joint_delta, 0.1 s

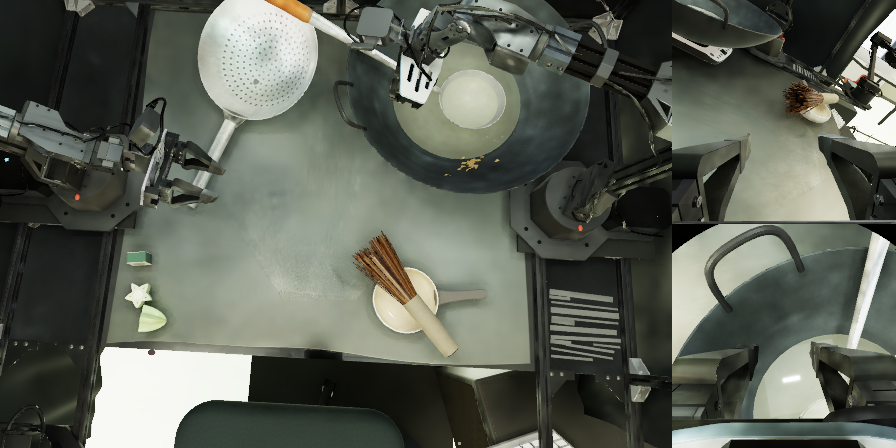R joints -25 -7 12 4 67 -14, 146 -110 217, 6 32 -95, 98 -18 0, 40. L joints -6 -45 84 2 -26 -28, -29 194 156, -11 -97 -21, -88 0 47, 54. Camera -284 -27 1012, 22 1 -98, 6 -100 1

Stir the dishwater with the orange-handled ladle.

R454511496508506467501
